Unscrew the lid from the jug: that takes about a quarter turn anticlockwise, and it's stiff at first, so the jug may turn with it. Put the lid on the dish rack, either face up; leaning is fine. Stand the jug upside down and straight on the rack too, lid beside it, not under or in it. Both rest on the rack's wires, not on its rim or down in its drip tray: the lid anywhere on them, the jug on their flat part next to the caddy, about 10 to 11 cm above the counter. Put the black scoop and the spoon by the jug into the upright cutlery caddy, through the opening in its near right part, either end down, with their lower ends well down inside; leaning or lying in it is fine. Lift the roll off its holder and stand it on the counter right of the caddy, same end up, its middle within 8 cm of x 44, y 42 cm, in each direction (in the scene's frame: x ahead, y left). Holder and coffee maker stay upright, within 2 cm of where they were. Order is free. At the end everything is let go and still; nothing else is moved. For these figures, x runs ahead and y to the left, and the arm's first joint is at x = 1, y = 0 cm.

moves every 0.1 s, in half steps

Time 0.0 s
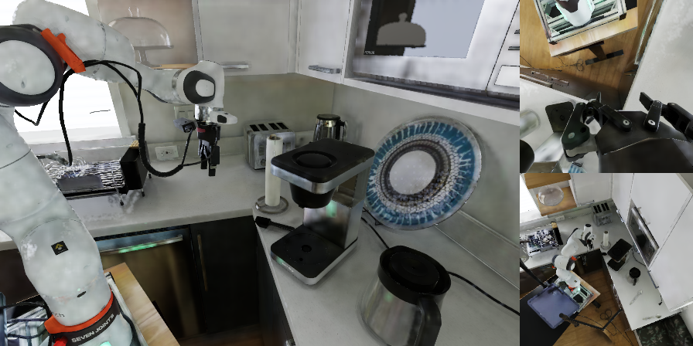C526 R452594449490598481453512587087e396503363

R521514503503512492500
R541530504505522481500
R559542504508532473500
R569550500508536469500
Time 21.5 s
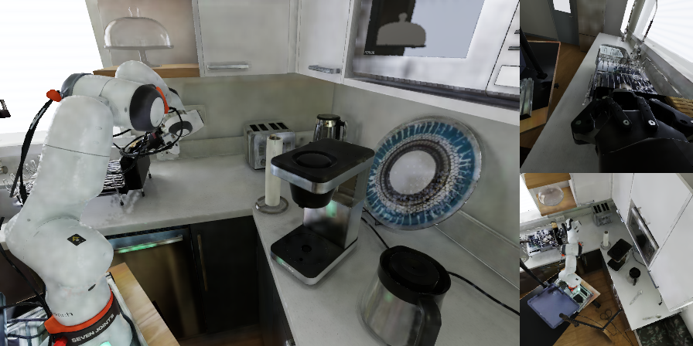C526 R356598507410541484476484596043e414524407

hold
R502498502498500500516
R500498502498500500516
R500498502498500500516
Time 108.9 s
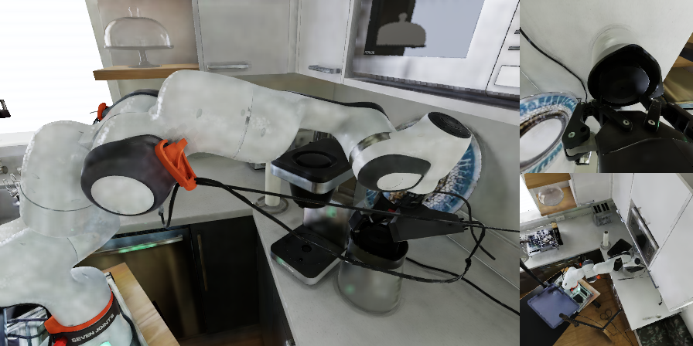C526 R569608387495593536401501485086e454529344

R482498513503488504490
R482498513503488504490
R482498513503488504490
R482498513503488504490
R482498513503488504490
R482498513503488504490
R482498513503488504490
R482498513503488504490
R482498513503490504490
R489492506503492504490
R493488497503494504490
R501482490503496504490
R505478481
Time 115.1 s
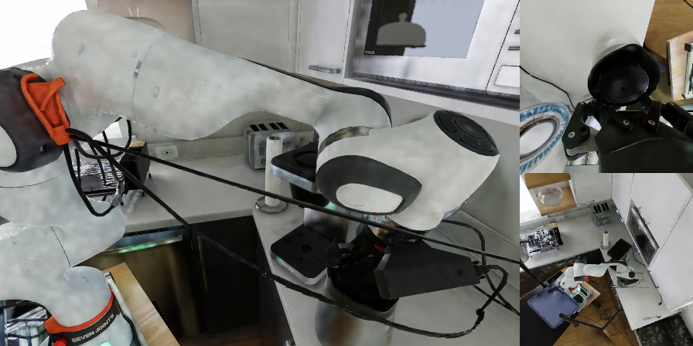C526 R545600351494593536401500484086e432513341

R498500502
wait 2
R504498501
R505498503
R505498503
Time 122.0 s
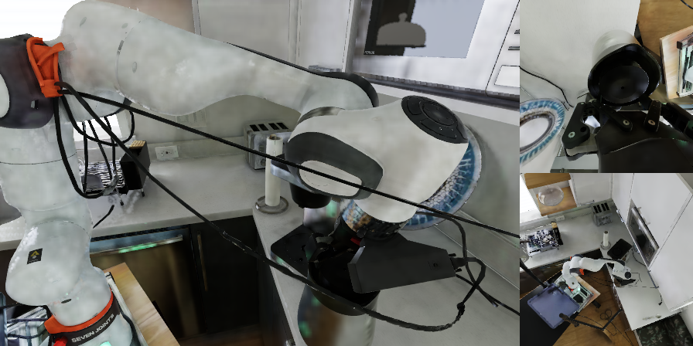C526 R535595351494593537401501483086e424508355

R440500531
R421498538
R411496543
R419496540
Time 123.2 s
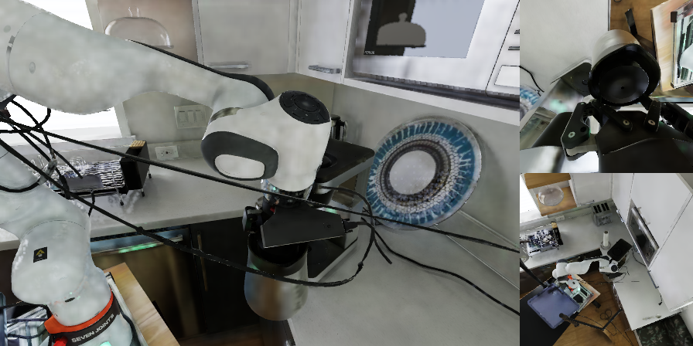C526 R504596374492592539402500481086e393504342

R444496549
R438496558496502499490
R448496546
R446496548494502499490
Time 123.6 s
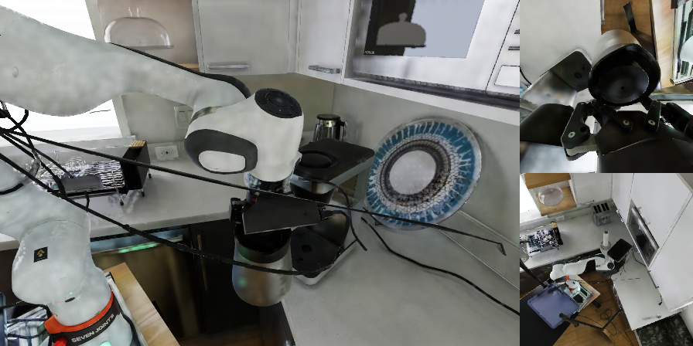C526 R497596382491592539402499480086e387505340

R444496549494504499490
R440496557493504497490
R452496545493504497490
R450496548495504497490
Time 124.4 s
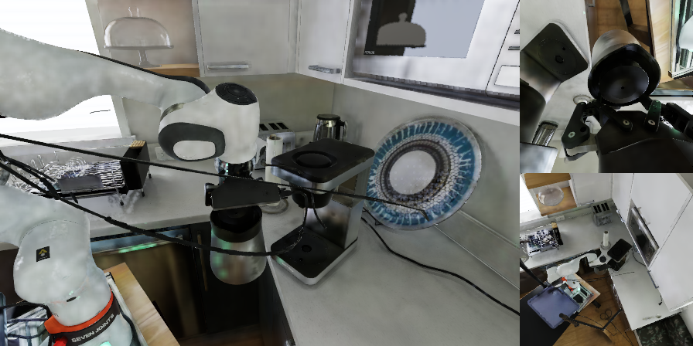C526 R479596399491593536402499478086e375508335

R452494560500506498490
R448494570502506498490
R458492559
R456492561
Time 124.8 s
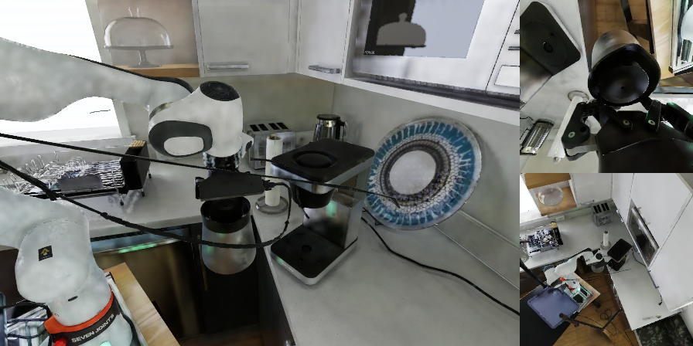C526 R472596408491593536402500478086e371510333

R455492565
R450492574
R461492562
R461492564500504500490
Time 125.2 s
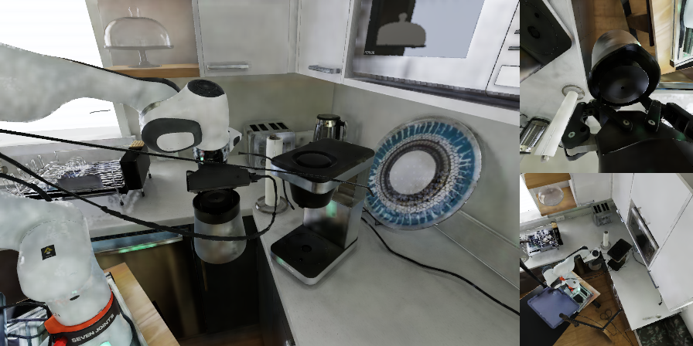C526 R464596417492593536403500478086e368511332

R461492568
R459494579
R467494567
R468494569
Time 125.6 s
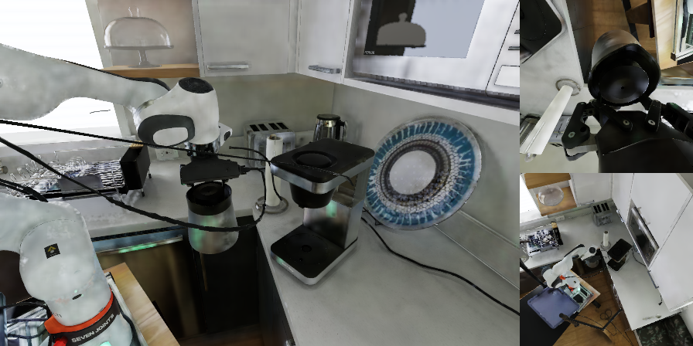C526 R458596426492593536403500477086e368511332

R466494574
R461496582500504500490
R470498569
R470500573
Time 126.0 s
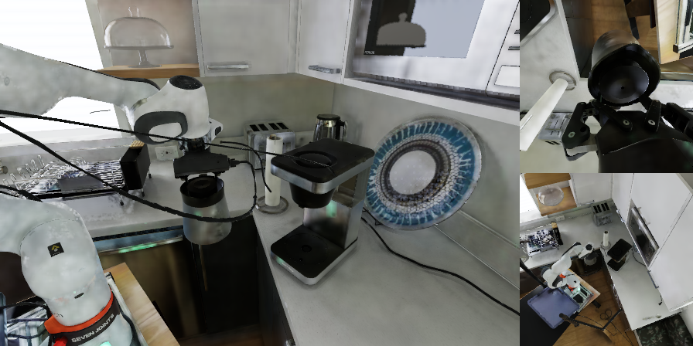C526 R450595436492593537403501477086e369511332

R471500579
R467498590
R473496579
R469494581499502504490
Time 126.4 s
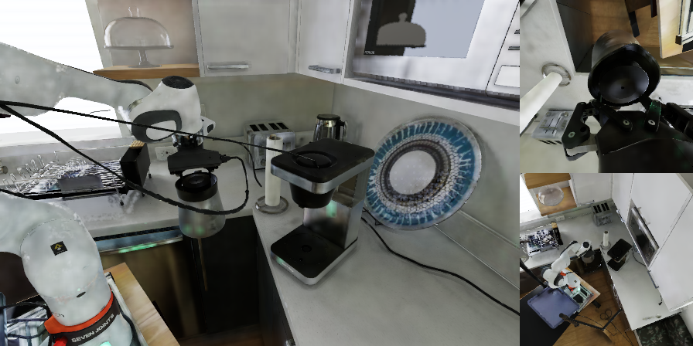C526 R444596445493593536403502477086e370510334

R466494584
R459494593
R469494579
R461496578
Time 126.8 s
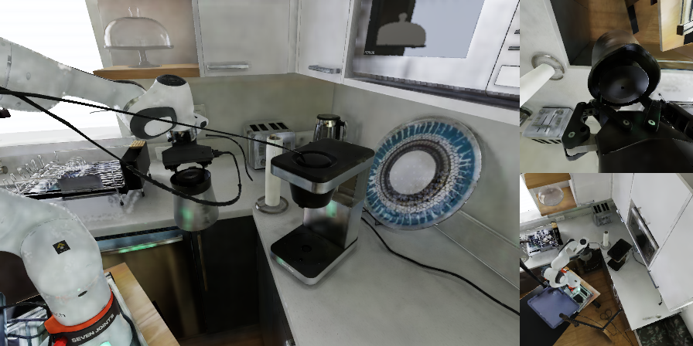C526 R437596454492593536403501476086e372508336

R455496579501502504490
R444498585
R456498571
R451498568501502504490
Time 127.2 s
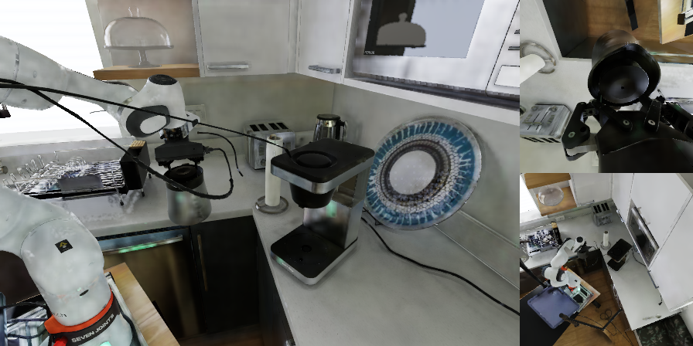C526 R428597462492593536403502475086e373507339

R445500567
R434500572501500504490
R448498560
R444500557
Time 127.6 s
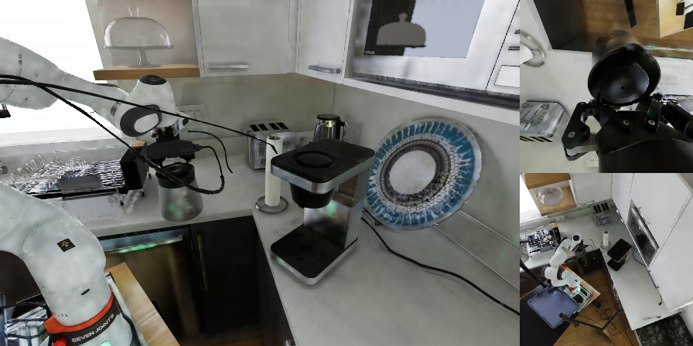C526 R419597468492593536404502474086e374507340

R437502556
R426502559
R414504561501500504490
R410504560
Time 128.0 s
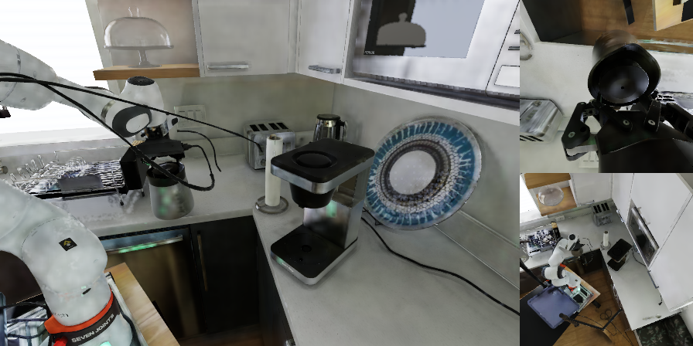C526 R408598473492593536404502473086e374507341

R409504558
R411504557501500506490
R409506556501500506490
R411506555501500506490
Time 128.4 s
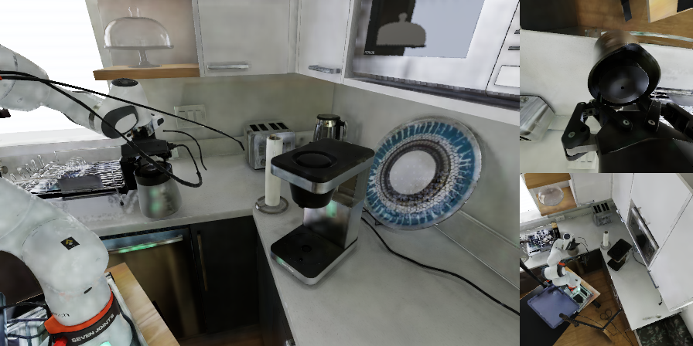C526 R394600477492593535404503471086e373507343

R438502547501502506490
R446508544501502506490
R453512541501502506490
R457516539501502506490
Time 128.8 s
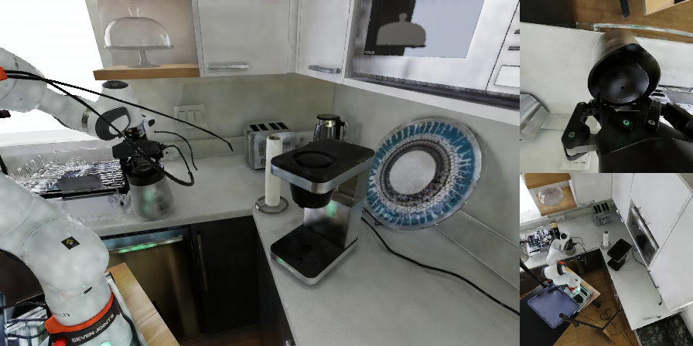C526 R386602480492593536404503471086e374506345

R461518536501502506490
R466518533501502506490
R472516532501502506490
R478510529501502506490
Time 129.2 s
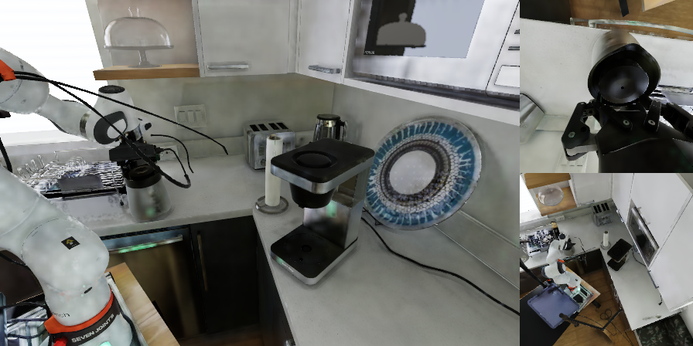C526 R382605482491593536404502470086e374506347

R480510527501504506490
R482508527501504506490
R479510525501504506490
R479510525
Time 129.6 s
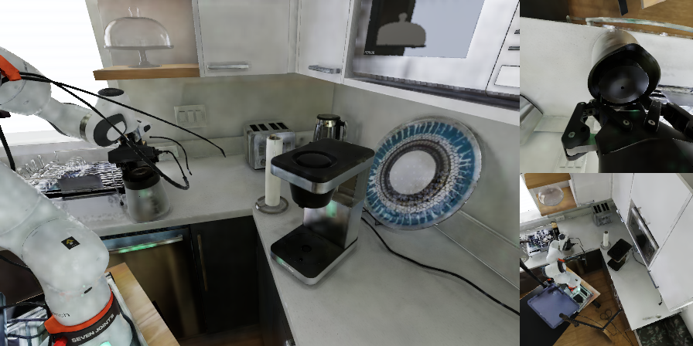C526 R380607483491593536404502471086e375506349

R481510525
R485506522
R489504520
R491504520
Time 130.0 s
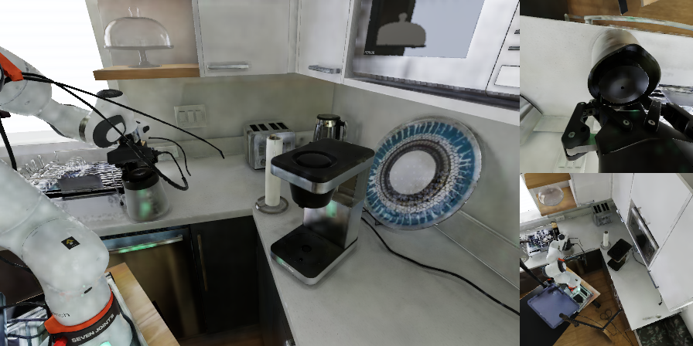C526 R379607483491593536404502471086e375505350

R491504520
R491504520
R491504520
R491504520
R492504517
R496504513
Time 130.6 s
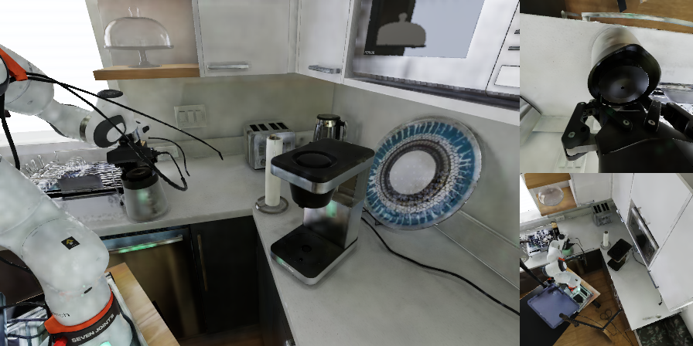C526 R378607485490593537404501472086e376505351

R501502508
R503502504
hold
R504502497
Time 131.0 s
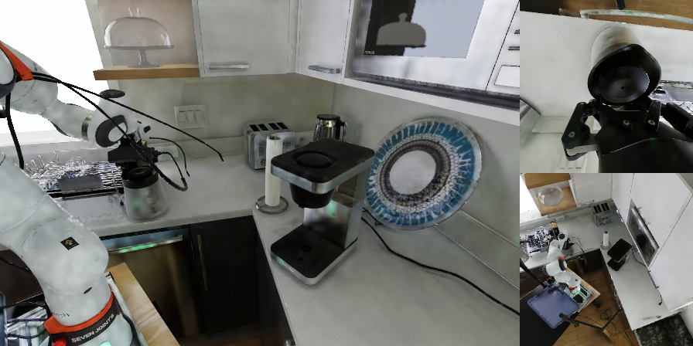C526 R378608486489592537404499472085e377505353

R503502495
R503502495
R503502495
R503502495
R503502495
R503502495
R503502495
R499502494498484498490
R497502492498470498490
R495502491498460498490
R491500491498456500490
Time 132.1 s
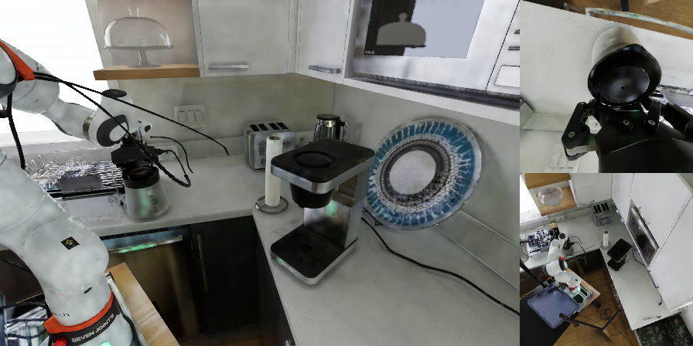C526 R378608486488593536407502464085e378505353

R486500490499456504490
R482500490497456505490
R482500490497468505490
R483500492499478504490
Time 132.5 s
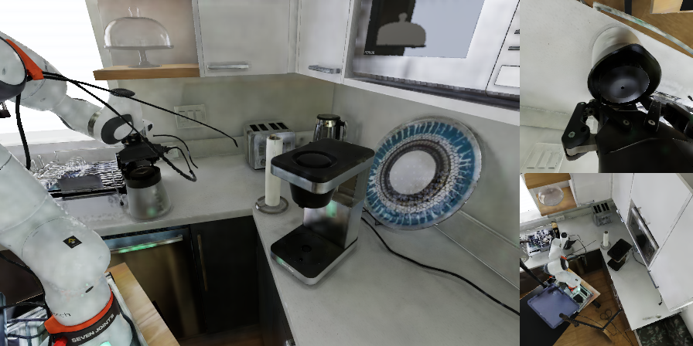C526 R378608486482593533414502448085e380504355

R482500490499486504490
R482500490499488504490
R482500490497490505490
R482500490497490505490
R482500490497490505490
R482500490497490505490
R482500490497490505490
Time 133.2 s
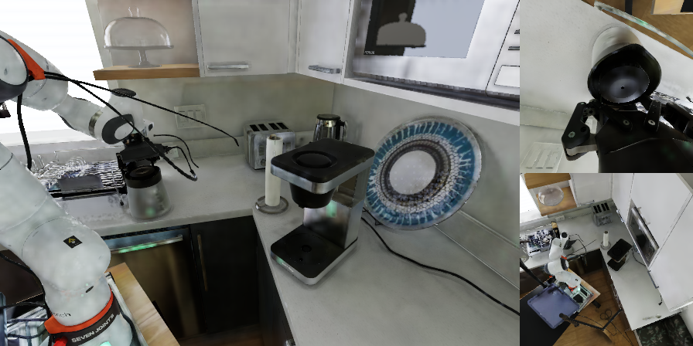C526 R378608486482593532415502447085e381504355

R482500490497490505490
R482500490499492504490
R487500494
R491502495
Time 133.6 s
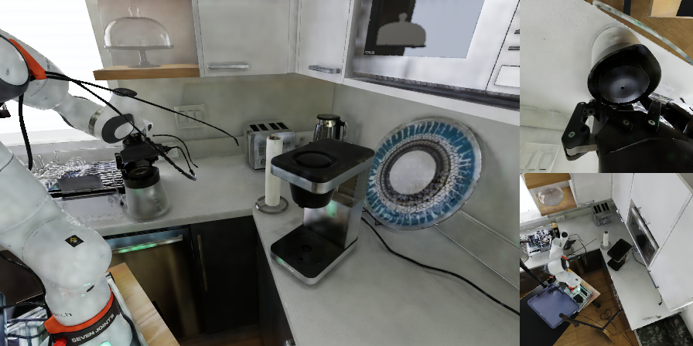C526 R377608485479593531418500443085e382504355

R495500497
R498502498
R498502498
hold
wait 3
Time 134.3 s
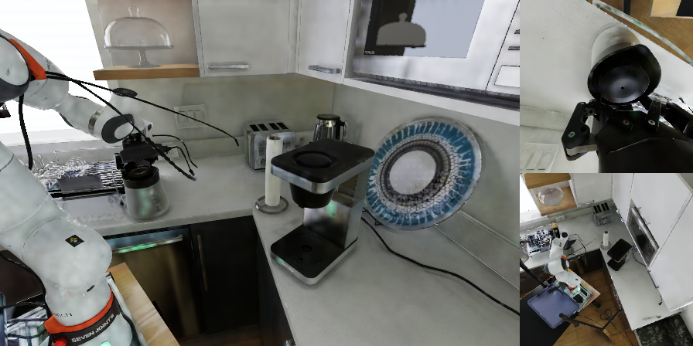C526 R376608485479593531418500443085e382504355

hold
hold
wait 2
R497500496500488500490
R495500495500476500490
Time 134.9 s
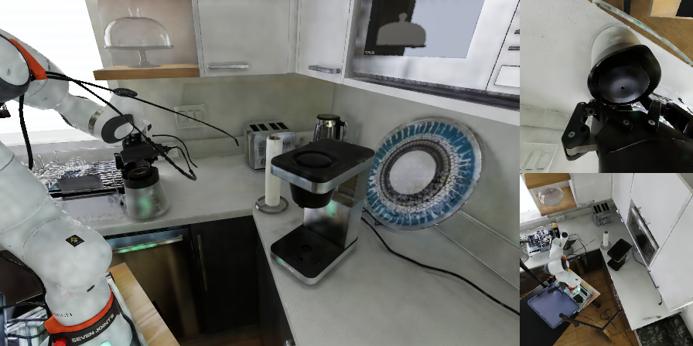C526 R376608485478593531419500441085e382504355

R493500491500464500490
R493500491498456500490
R493500491498450500490
R493500493498448500490
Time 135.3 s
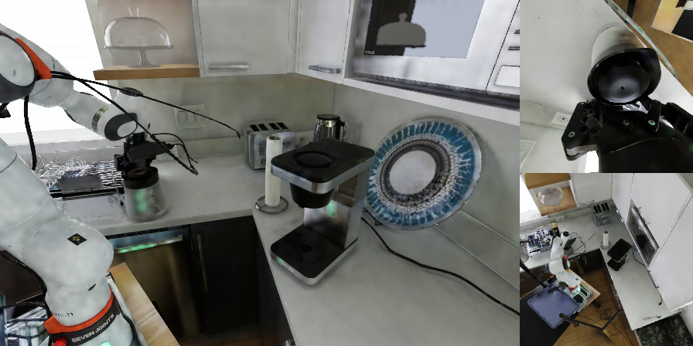C526 R375607483472593525434501425085e384504356

R493500493498446500490
R495500493498446500490
R495500493498444498490
R497500492498444498490
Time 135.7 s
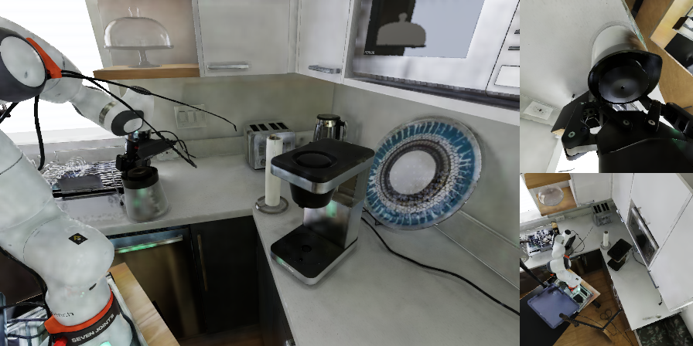C526 R373607481465592517457500410085e386503358

R499504492497444496490
R503508492497444496490
R505510493497448496490
R507510495497452494490
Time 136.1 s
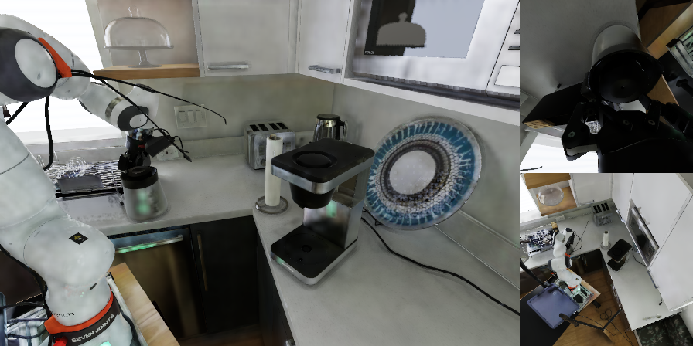C526 R372606479461592509480501402085e389503361

R510502499495468495490
R510494501495482495490
R512484502497490494490
R512476502497494494490
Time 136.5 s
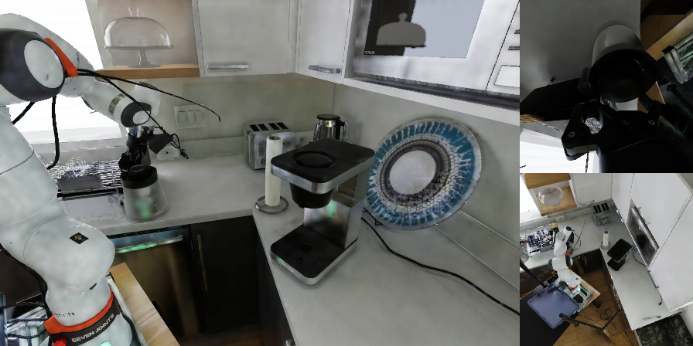C526 R371604479460592504492501400085e390503363

R514466502497496494490
R516458500497498492490
R518470497497498492490
R521484493497500490490
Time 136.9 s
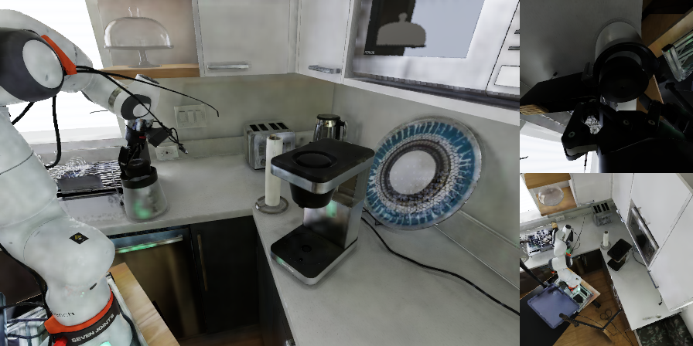C526 R370598480459591504494502400085e390503363

R523498489497500490490
R523504489495502491490
R523506489495502491490
R523506489495502491490
R523506489495502491490
R523506489495502491490
R523506491495502491490
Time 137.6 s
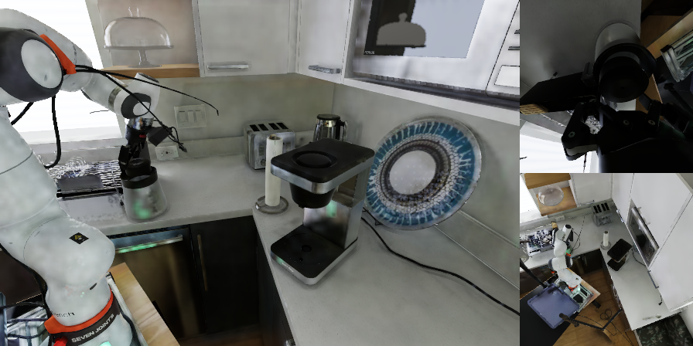C526 R371598480460591503495501400085e390503362

R517504491497502492490
R511502494497502494490
R508500497
R508500497
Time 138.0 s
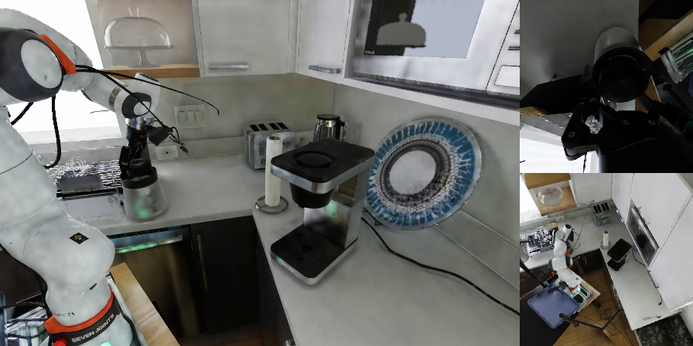C526 R372599479461592502495500400085e390503362

R508500497
R506500497
R506500497
R506500497
R506500497
R506500497
R506500497
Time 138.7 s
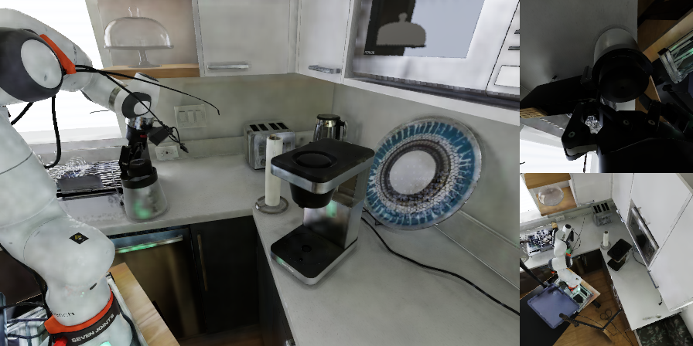C526 R373599479462592502494500400085e390503362

hold
hold
hold
hold
R489466506500512500490
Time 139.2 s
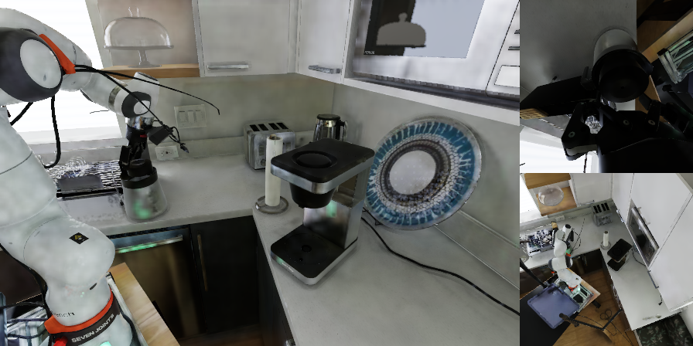C526 R373598479462593502493500400085e389503362

R475430512500522500490
R446432520502530500490
R421448524502532500490
R403474526502532502490
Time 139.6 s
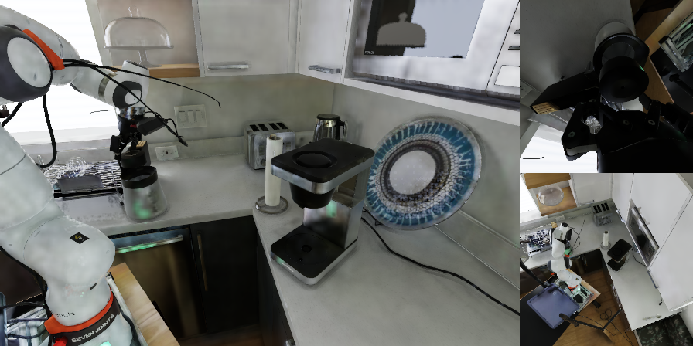C526 R366589481465593506480499402085e387503359

R423492525502524502490
R426502531503526504490
R425504537503528506490
R413504543505532505490
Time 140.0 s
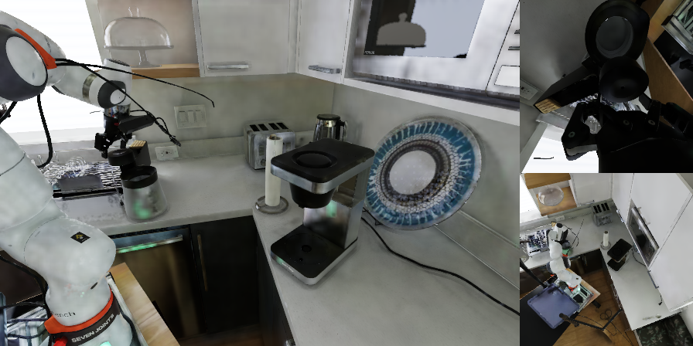C526 R355588483467594511467499406085e385503358

R427506537505524505490
R421506540503524506490
R420508544503526506490
R410508551503530504490
